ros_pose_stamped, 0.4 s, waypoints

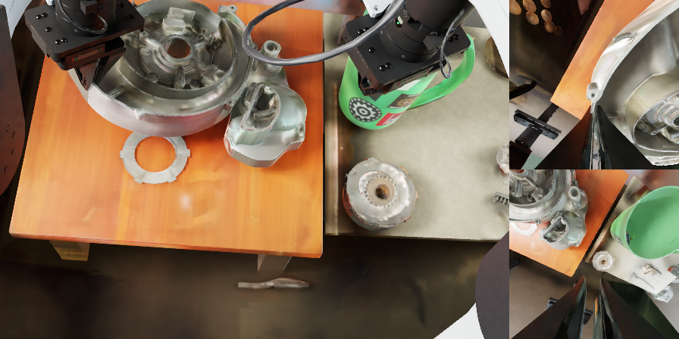R 322 -189 165, 8 5 -100, 43 -90 -1, 21. L 369 113 83, -19 11 -98, 54 -82 -20, 7. Camera -5 3 697, 39 -11 -91, -4 -99 10
right_pose: {position: {x: 0.3220, y: -0.1887, z: 0.1651}, orientation: {x: -0.974, y: -0.222, z: -0.046, w: 0.016}}
right_gripper: {position: 0.0214}
left_pose: {position: {x: 0.3692, y: 0.1125, z: 0.0833}, orientation: {x: -0.951, y: -0.290, z: 0.075, w: 0.080}}
left_gripper: {position: 0.0067}

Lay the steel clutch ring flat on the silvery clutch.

right_pose: {position: {x: 0.2862, y: -0.0872, z: 0.1351}, orientation: {x: -0.939, y: -0.264, z: -0.210, w: 0.064}}
right_gripper: {position: 0.0288}
left_pose: {position: {x: 0.3691, y: 0.1126, z: 0.0831}, orientation: {x: -0.950, y: -0.291, z: 0.077, w: 0.078}}
left_gripper: {position: 0.0000}
